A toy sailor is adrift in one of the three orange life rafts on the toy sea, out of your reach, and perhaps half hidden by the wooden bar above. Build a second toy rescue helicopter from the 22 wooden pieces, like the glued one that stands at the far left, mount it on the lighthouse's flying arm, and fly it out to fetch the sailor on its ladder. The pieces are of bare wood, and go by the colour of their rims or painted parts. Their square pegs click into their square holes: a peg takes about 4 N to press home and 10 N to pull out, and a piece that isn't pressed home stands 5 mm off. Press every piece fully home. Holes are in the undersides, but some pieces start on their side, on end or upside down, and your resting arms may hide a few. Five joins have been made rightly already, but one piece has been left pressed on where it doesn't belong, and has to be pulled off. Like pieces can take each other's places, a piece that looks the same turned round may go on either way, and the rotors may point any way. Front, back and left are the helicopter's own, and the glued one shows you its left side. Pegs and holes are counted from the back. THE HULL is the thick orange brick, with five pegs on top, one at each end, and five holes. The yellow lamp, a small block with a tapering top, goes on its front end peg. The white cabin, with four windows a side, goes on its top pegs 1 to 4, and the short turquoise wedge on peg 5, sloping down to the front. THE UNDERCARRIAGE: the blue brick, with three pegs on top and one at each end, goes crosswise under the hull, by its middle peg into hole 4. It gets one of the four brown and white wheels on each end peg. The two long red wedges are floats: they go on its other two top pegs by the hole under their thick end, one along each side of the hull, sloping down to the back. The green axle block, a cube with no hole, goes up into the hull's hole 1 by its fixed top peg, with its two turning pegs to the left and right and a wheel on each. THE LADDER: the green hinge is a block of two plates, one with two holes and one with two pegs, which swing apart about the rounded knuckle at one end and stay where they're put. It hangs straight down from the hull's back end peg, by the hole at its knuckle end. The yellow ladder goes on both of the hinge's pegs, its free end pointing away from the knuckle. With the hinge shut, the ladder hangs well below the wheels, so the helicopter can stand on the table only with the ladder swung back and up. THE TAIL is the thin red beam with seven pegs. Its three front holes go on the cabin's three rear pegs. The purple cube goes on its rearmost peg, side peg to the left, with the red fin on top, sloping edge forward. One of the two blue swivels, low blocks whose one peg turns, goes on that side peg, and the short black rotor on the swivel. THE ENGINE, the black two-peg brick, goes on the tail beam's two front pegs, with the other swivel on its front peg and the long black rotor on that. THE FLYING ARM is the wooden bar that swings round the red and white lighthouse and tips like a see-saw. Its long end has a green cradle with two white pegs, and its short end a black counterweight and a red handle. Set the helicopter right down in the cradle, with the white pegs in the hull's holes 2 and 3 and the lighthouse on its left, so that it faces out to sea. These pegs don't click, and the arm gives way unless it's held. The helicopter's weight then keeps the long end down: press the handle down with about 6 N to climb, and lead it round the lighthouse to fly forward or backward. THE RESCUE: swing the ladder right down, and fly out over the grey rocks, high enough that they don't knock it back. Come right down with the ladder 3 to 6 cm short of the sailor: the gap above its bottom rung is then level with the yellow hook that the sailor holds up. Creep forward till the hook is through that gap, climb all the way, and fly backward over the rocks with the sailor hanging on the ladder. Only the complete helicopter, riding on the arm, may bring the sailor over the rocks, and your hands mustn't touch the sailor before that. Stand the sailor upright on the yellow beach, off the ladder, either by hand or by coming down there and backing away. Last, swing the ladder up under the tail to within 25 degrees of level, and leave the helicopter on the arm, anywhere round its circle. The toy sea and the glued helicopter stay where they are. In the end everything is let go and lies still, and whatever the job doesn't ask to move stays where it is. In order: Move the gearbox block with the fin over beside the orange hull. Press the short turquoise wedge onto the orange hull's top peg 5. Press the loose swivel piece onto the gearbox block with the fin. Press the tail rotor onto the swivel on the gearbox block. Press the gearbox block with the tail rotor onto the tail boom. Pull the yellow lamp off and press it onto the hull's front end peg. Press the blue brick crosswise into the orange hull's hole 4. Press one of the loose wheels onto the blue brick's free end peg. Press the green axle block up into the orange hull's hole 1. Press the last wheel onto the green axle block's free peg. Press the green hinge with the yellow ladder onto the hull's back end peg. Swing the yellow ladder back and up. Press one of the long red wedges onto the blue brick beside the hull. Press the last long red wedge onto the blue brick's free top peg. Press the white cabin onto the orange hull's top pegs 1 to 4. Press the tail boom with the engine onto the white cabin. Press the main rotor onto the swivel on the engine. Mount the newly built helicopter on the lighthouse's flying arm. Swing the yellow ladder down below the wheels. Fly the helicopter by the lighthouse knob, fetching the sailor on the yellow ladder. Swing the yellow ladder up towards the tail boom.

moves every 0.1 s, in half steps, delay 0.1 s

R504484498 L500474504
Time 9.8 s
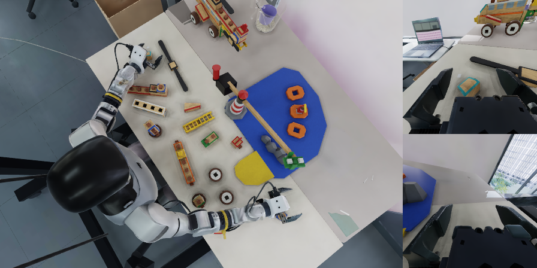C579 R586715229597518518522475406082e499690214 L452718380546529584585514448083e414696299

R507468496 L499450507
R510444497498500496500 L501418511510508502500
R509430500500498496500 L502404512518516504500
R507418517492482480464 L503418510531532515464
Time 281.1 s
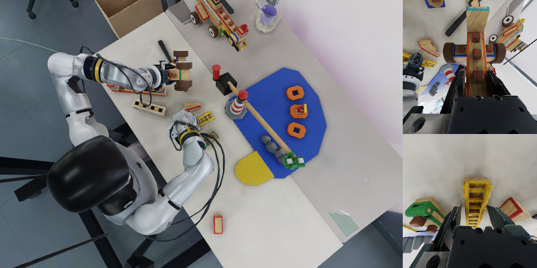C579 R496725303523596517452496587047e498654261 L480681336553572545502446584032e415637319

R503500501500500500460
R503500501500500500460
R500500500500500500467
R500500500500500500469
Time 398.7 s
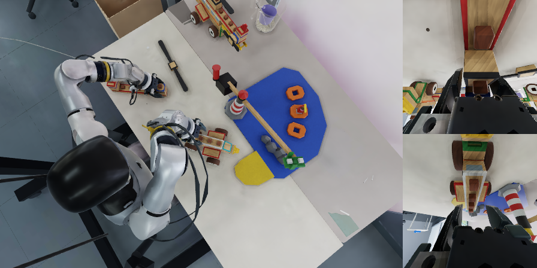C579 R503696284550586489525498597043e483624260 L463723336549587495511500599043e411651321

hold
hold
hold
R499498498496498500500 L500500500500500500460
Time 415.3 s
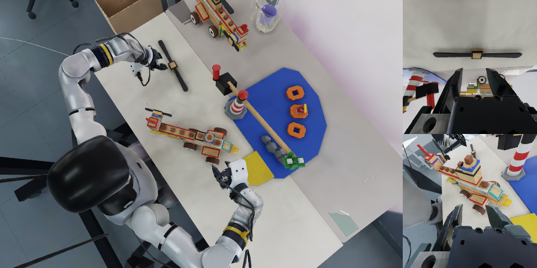C579 R515691262457560568590530531043e508639203 L464709360545587520456502590043e415648322

L485514515
L492514511
L498514510
L502518508
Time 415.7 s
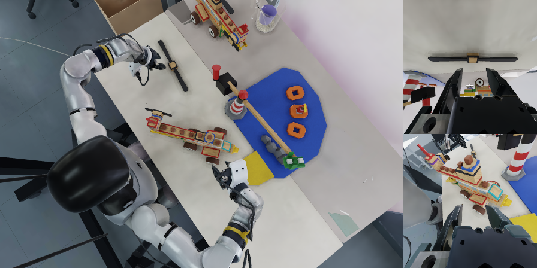C579 R515691262457560568590530531043e508639203 L463711361545587521456501590043e416650322

L498516510
L500516509
L498516510
L496510509
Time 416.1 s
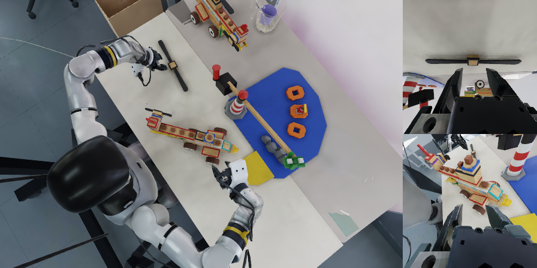C579 R515691262457560568590530531043e508639203 L464714361545587521456502590043e417651323

L495504507
L494502505
L494502505
L496502505
L496502505
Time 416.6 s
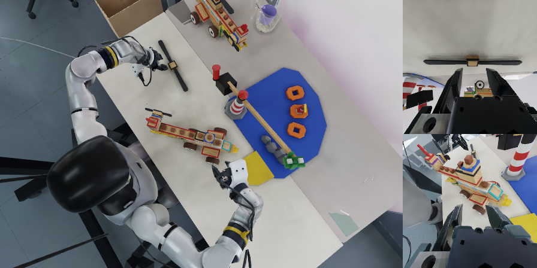C579 R515691262457560568590530531043e508639203 L464715362545587521455501589043e418652323

L496502502
L496502502
hold
hold
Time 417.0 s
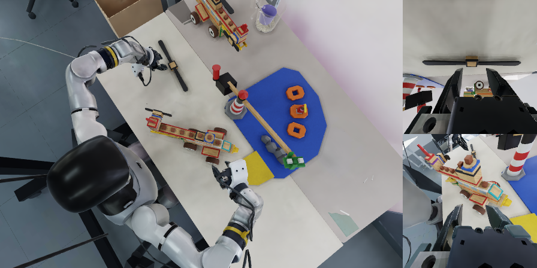C579 R515691262457560568590530531043e508639203 L464715362544587521455501589043e418652323

hold
L504504500497500504500
L508510498494502505500
L512522501494502505500
L514528506
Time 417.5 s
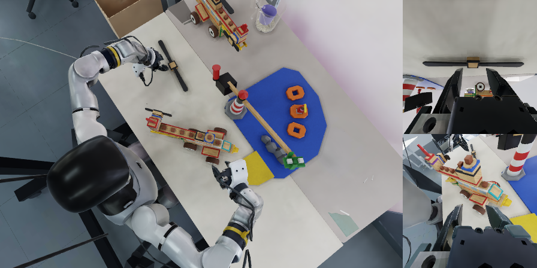C579 R515691262457560568590530531043e508639203 L465717362543588519456502590043e421653323

L509520509
L509518509
L507518510
L508520507
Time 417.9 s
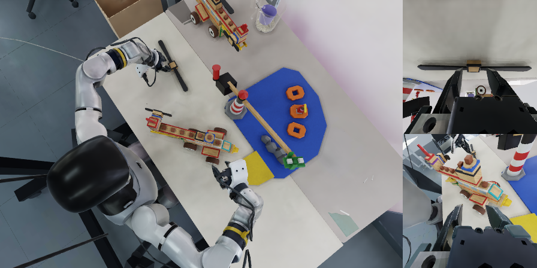C579 R515691262457560568590530531043e508639203 L468721363542589518456503590043e424656324

L506514508
L505512506
L505512506
L507514505
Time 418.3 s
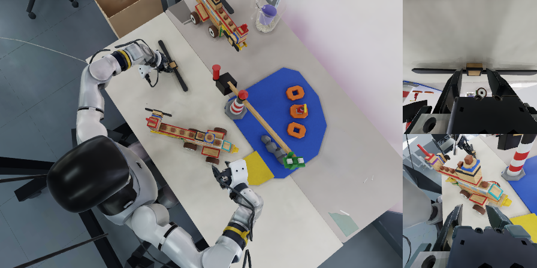C579 R515691262457560568590530531043e508639203 L469724364543589518456503590043e427659324

L505514506
L503510505
L498506501
L496506497
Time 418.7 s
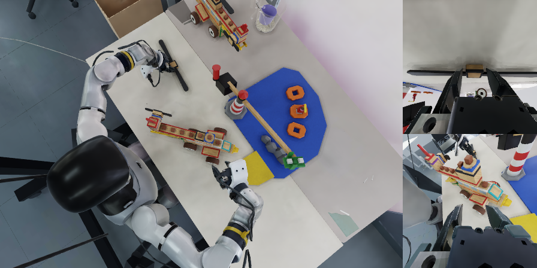C579 R515691262457560568590530531043e508639203 L470725365543588519456502590043e429660324

L495506496
L495506496
L497506495
L497506495
L497504495
L497504495
L498504496
L499504498
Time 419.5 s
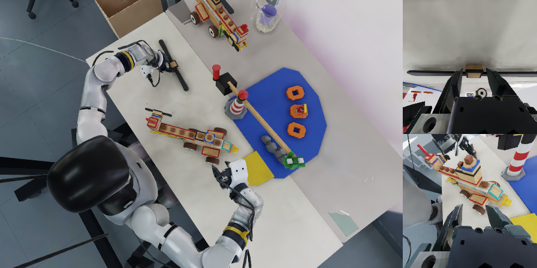C579 R515691262457560568590530531043e508639203 L470725365544588519456502590043e429660324

L499504498
L499504498
L499504498
L499504498
L499504498
L499504498
L499504498
L499504498
L499504498
L498506496
L499506494
L499506494
L497506495
L497506495
L497506495
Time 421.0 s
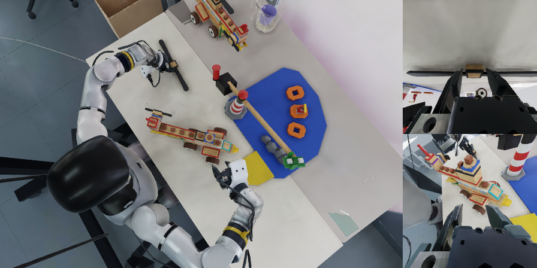C579 R515691262457560568590530531043e508639203 L470725365543588520456501590043e429660324

L497506495
L497506495
L497506495
L497506495
L496506497
L496506497
L497506495
L497506495
L497506495
L496506497
R502496499506500499500 L497506495498498501460
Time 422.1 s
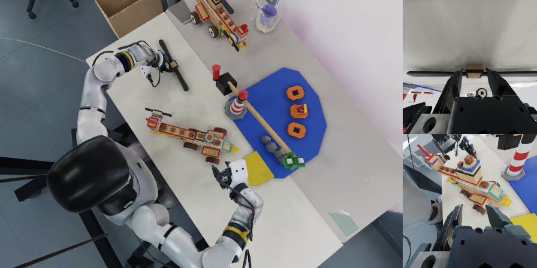C579 R515691262457560568590530531043e508639202 L470725365543588520456501590043e428660324

R503492496512500501500 L497506495498498501460
R506486490521500500500 L499506494496500502470
R510482485524502499500 L499506494496500502470
R518474475532504492500 L497506495498500501470
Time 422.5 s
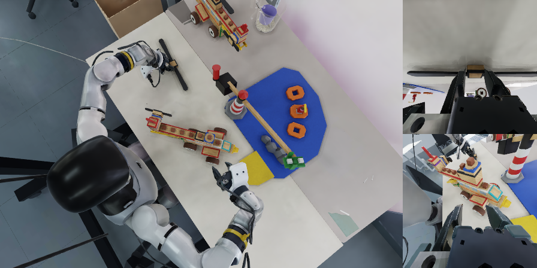C579 R515690261457555572590528533043e507640201 L470725365543588521456501590031e428660324

R523468466535504486500 L499506494
R526466459538506478500 L502480499
R527466456538504473500 L506452503
R522472459531502473500 L519430492495502496490
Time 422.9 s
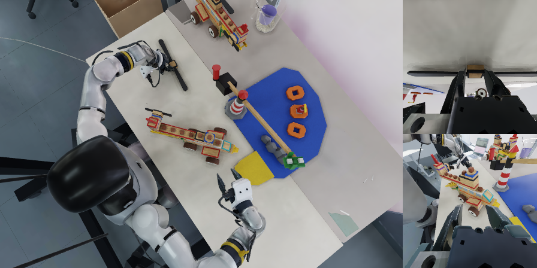C579 R520684254465541584593509534043e504642195 L469724363541590518456502590031e428658324

R521476462524502474500 L533416489499500489490
R516484471517502480500 L531430486500500487490
R514488475512502485500 L541440470498502483490
R513490477510502484500 L545442456497502481490
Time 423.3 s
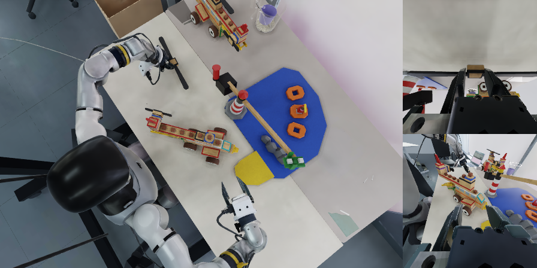C579 R522680248470535589593492535043e502643193 L472714360543589516456506590031e425653324

R511492478508504485500 L553438447496504480490
R508498485504504491500 L553438443496504480490
R504500491 L554438440497506481490
R502504495 L552436436497508481490
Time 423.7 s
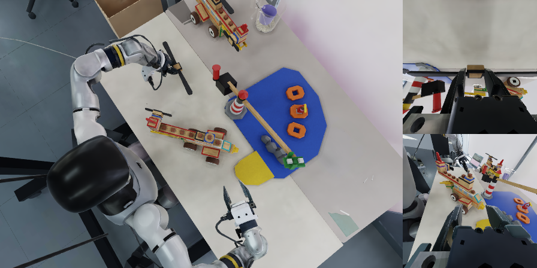C579 R523679246472534590592484535043e501643192 L477707351549586512458511590031e422649323

R500504496 L545446452499506485490
R500504496 L545446452499508485490
R502504495 L546442446499508485490
R501502497 L550436435499512485490
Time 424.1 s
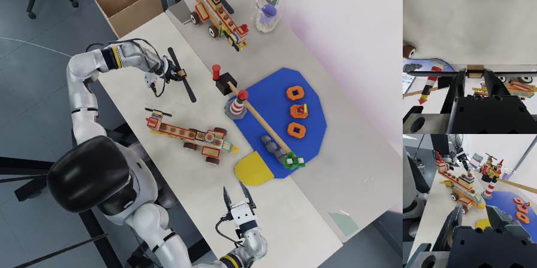C579 R523679246472534590593484534043e501643192 L482702342552585508462514591031e421647323

L540446452500508487490
L540448452501510488490
L543444444499512489490
L548438432499516489490
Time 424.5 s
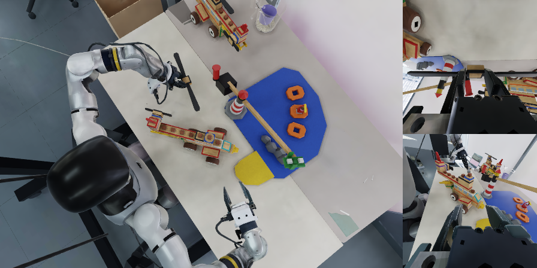C579 R524679246473534590593485534043e501643192 L487695332555584503469517594031e422645323

L538448448499512489490
L536450447500514491490
L537444442503516492490
L541438428503520492490
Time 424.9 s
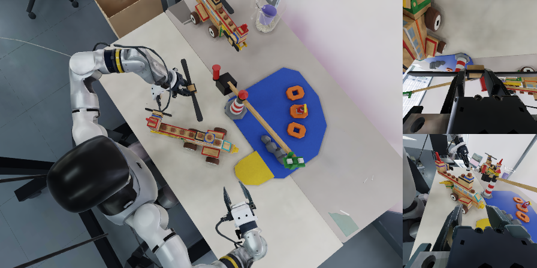C579 R524679246473534590593485534043e501643192 L492690322555584498478517596031e425643323

L531450447501514493490
L530450446501516493490
L533444442503520494490
L538438430506524495490
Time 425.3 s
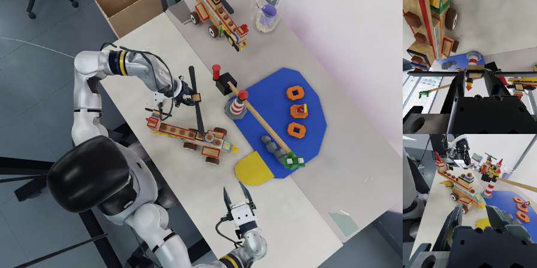C579 R524679246473534590593485534043e501643192 L496684311553584492491515598031e431640322

L529448451505516493490
L529450451506516495490e535486489
L532448445509520495490e543482484
L540438429509526495490
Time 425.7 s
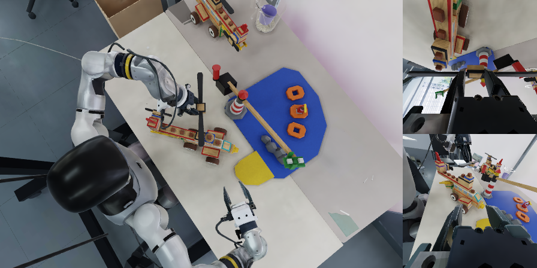C579 R524679246473534590593485534043e501643192 L500679300550586488505511599031e438637319

L529448460505514493490
L525458453503514494490
L525460448506516495490
L528458438509520495490
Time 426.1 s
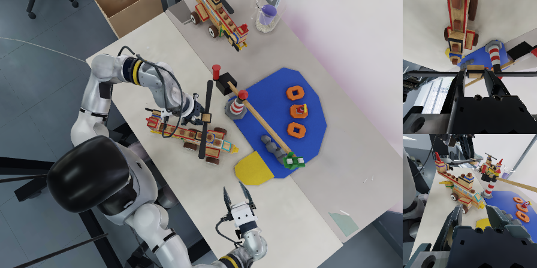C579 R524679246473534590593485533043e501643192 L504673291548587487517506598031e445634316

L520468465504510495490
L516484474503506496490
L514492475502506495490
L515496469503506494490
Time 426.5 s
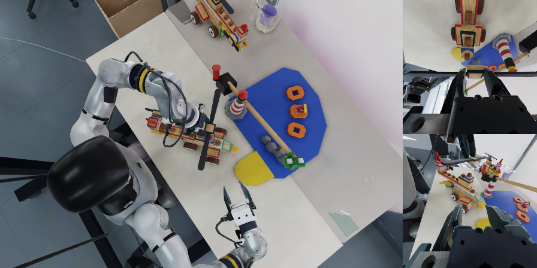C579 R524679246473534590593485534043e501643192 L505673285545588486525503597031e450632312

L516492474503504492490
L514490484501502493490
L511490490499502494490
L511494494499500494490
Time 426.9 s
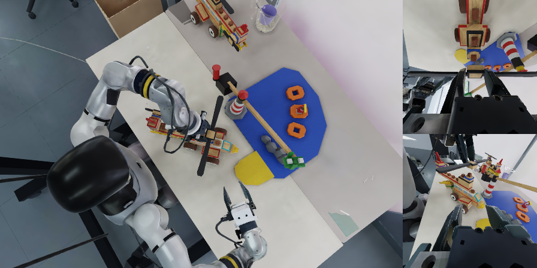C579 R524679246473534590593485534043e501643192 L506675282544589486527501596031e452632311

L509498495499500494490
L509498495500500491490
L509500495500500491490
L511494494500498491490
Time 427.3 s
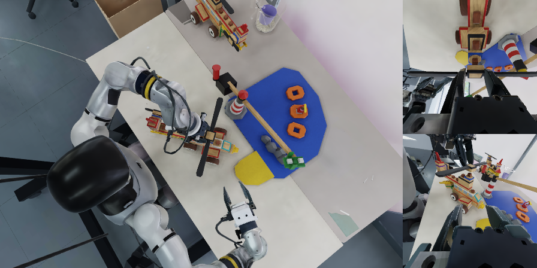C579 R524679246473534590593485534043e501643192 L505678281543589485528502596031e453633311

L512486496498498492490
L512482496498498492490
L512482496498498492490
L511482499498498492490
